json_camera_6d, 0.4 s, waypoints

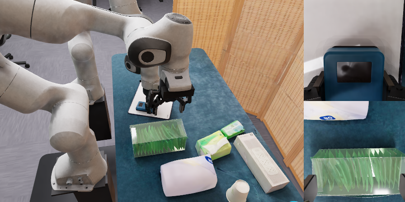R 57 37 771, -3 75 66, -98 10 -16, 85. L -9 35 1176, -1 74 67, -21 66 -72, 50. Camera 839, 1 -74 -67
{"right": {"position": [0.057, 0.037, 0.771], "rotation": [0.182, 0.656, -0.733, -0.983, 0.096, -0.158], "gripper": 0.085}, "left": {"position": [-0.009, 0.035, 1.176], "rotation": [0.977, 0.149, -0.153, -0.213, 0.656, -0.724], "gripper": 0.050}}

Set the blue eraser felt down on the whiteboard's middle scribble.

{"right": {"position": [0.057, 0.037, 0.771], "rotation": [0.182, 0.656, -0.733, -0.983, 0.096, -0.158], "gripper": 0.085}, "left": {"position": [-0.001, -0.005, 1.166], "rotation": [0.987, 0.117, -0.110, -0.160, 0.664, -0.731], "gripper": 0.010}}
